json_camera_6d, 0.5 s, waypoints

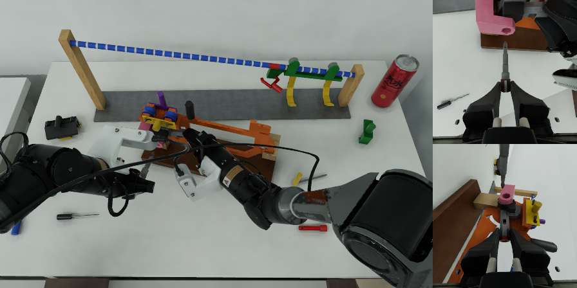R -51 -15 679, -64 -57 52, -21 -52 -83, 18. L -159 82 631, 27 24 93, 94 12 -31, 18. Camera 705, -1 -50 -87
{"right": {"position": [-0.051, -0.015, 0.679], "rotation": [-0.743, 0.635, -0.214, -0.209, -0.524, -0.826], "gripper": 0.018}, "left": {"position": [-0.159, 0.082, 0.631], "rotation": [0.189, -0.963, 0.190, 0.943, 0.124, -0.309], "gripper": 0.018}}

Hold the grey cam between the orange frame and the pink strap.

{"right": {"position": [-0.049, -0.018, 0.675], "rotation": [-0.743, 0.634, -0.215, -0.203, -0.519, -0.831], "gripper": 0.004}, "left": {"position": [-0.159, 0.082, 0.631], "rotation": [0.189, -0.963, 0.191, 0.943, 0.124, -0.309], "gripper": 0.004}}
